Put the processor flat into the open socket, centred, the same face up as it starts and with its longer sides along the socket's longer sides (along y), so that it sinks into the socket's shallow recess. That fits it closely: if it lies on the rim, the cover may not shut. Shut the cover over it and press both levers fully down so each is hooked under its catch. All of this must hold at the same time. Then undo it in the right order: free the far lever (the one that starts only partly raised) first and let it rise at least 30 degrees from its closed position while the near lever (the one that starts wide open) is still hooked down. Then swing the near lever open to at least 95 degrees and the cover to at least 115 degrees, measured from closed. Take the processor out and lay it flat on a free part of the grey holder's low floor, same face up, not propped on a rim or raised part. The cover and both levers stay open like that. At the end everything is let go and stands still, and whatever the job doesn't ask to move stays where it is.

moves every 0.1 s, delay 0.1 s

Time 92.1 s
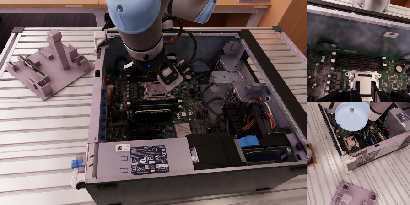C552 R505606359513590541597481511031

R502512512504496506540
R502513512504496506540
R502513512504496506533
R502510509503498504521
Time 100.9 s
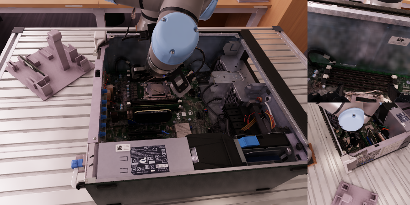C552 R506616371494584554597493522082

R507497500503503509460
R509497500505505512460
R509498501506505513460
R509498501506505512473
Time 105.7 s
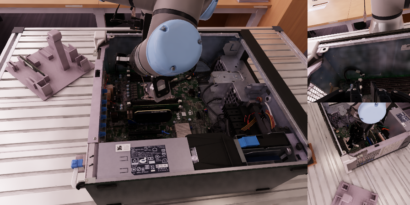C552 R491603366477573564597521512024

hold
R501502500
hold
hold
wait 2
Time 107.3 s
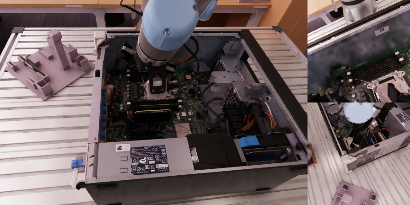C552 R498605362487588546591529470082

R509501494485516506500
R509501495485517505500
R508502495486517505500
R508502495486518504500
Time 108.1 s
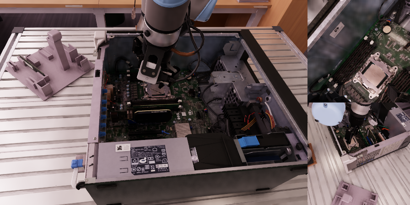C552 R504607359493597522566520428082

R505504498490520499500
R505503498490520499500
R505503498490521499500
R505503498489521500500
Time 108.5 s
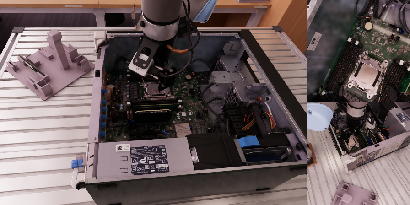C552 R506609359500600509543508410082

R505504498489521500500
R505504498490521499500
R504506498491518499500
R503508499492515499500
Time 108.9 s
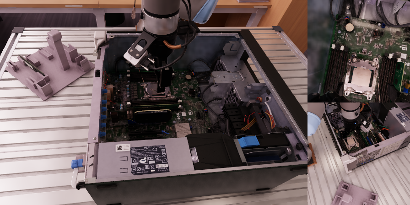C552 R508612358501600497520497402082

R502509499493512500500
R501506499496509500500
R501505499498504500500
R500506500
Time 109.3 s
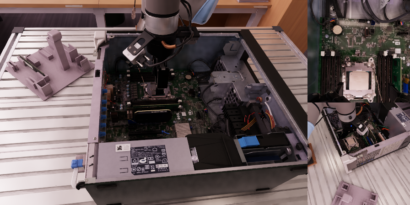C552 R508614358501600492510492401082

R500508501
R500508501
R500507500
R500506500
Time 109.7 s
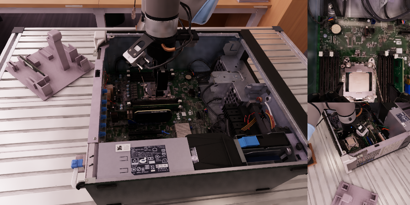C552 R508616358501600492511492401082

R500505500500501500500
R500505501
R500505501
R500504501
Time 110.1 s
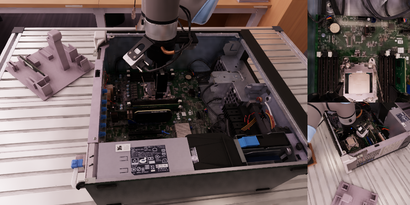C552 R508618358501600492510492401082

R500503500
R500503500
R500504500
R500504501
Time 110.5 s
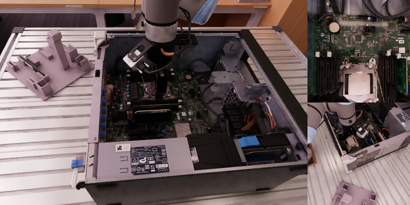C552 R508619358501600492510492401082

R500503501
R500503501
R500503500
R500504500
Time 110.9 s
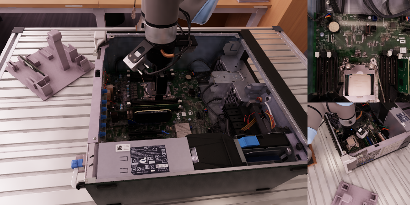C552 R508620358501600492510492401082

R500503500
R500503501
R500503501
R500502501
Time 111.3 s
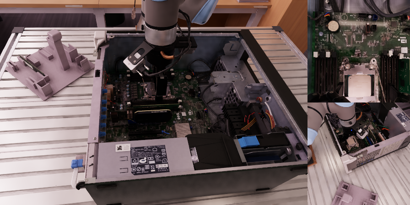C552 R508621358501600492510492401082

hold
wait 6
R499501500
R499503500
R500504500
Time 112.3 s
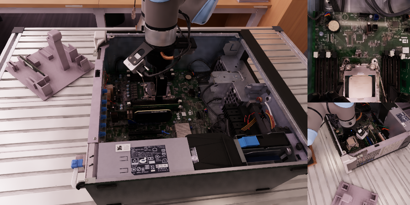C552 R508622358501600492510492401082

R501505500
R501503499
R500502499
R500501499
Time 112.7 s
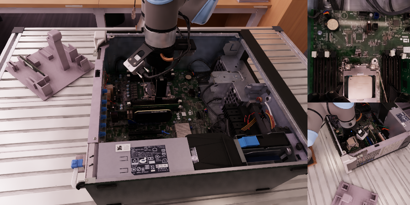C552 R508623358501600492510492401082

R500501498
R500501498
R501500498
hold
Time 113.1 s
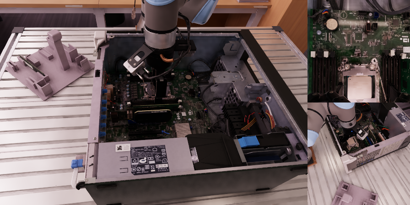C552 R508623357501600492510492401082

hold
R501498498
R501497499
R502491499
R503486499
R504485499
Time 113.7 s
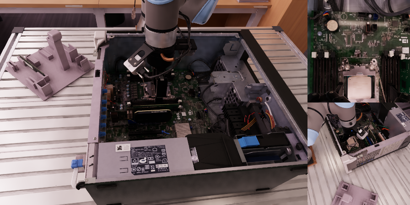C552 R509621357501600492510492401082

R506486499
R508486500
R508487500
R509489500
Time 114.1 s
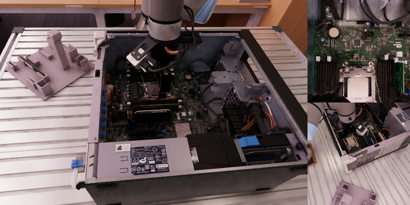C552 R511616358501600492510492401082

R511491500
R512491500
R511493501
R509495500
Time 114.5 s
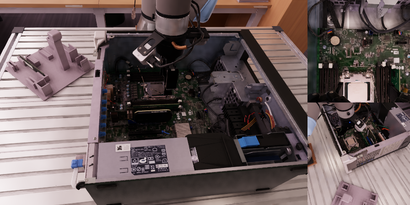C552 R515613358501600492510492401082

R508497500
R507497500
R506497501
R506497500
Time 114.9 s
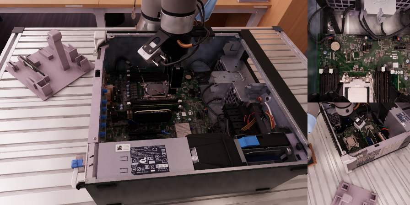C552 R518613358501600492510492401082

R505498500
R505499500
R504500500
R504500500
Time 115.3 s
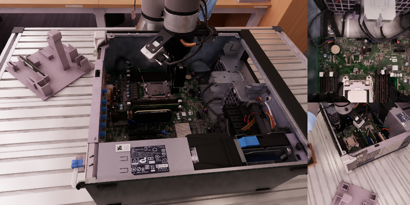C552 R519612358501600492510492401082

R504500500
R504501500
R504501500
R503501501
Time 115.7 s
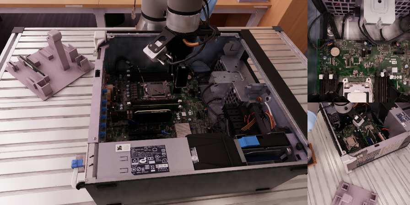C552 R521612358501600492510492401082

R503501501
R503501501
R503501500
R503501500
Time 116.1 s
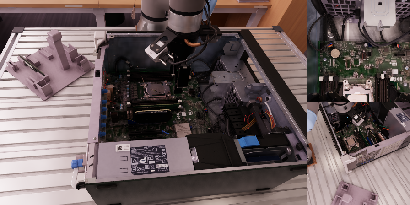C552 R521612359501600492510492401082

R503501500
R503501501
R503501501
R503501500
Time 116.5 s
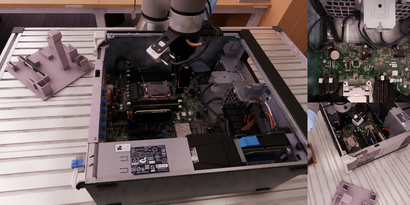C552 R522612359501600492510492401082

hold
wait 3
R502501500
R504502501
R503501502
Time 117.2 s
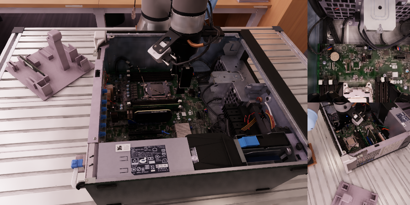C552 R524613359501600492510492401082

R500501504
R493499503501492501500
R488497502501486501500
R487497500500485501500
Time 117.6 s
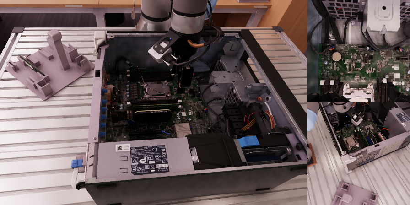C552 R521613360501600493520493402082

R489497499500485501500
R490498499500483501500
R490497500501479502500
R490499501501478501500
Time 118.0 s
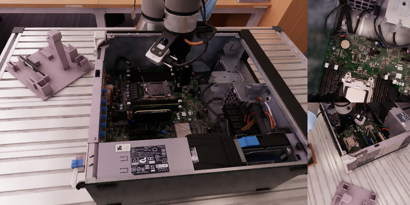C552 R518612359501600494538494408082

R492498500501477502500
R491499500500477501500
R492499500501478501500
R492500501501479501500
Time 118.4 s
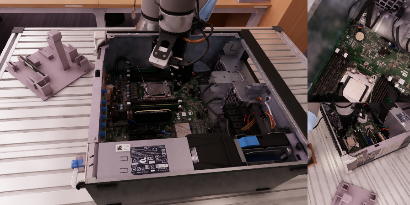C552 R515612359501600495563495422082

R495499501501485501500
R495500501500487501500
R495500501501487500500
R495500500500485501500
